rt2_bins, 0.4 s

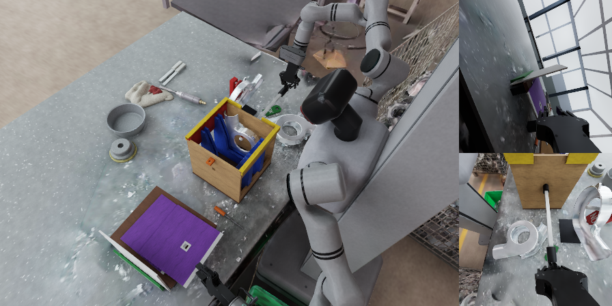R 310 -344 141, 1 26 -97, 100 -4 0, 6. L 162 459 143, 96 -19 -22, 16 -31 94, 30. Camera -27 595 1090, 31 -46 -83, -83 -56 0

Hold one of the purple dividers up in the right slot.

0 128 128 128 128 128 128 230 116 111 105 95 110 173 139
